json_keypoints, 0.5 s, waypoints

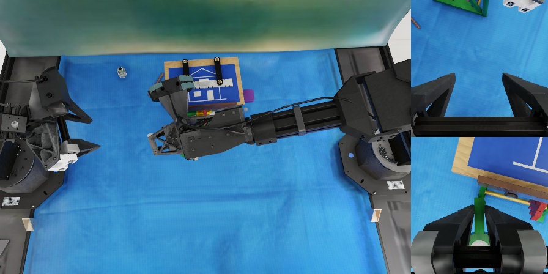R 57 53 130, 49 14 -86, 31 -95 2, 12. L 20 231 226, 20 -54 -82, -94 -35 0, 58. Camera -207 3 771, 36 -1 -93, -3 -100 0
{"right": {"points": [-1.3, 36.0, 233.1, 52.5, 68.0, 129.5, 62.2, 37.9, 130.1]}, "left": {"points": [-4.1, 296.6, 323.7, -16.4, 217.9, 225.9, 56.3, 245.0, 225.7]}}

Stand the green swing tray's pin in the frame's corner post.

{"right": {"points": [-1.2, 36.3, 226.5, 54.3, 62.0, 122.8, 60.4, 43.0, 123.3]}, "left": {"points": [-4.1, 296.6, 323.5, -16.5, 218.0, 225.6, 56.5, 245.2, 225.5]}}
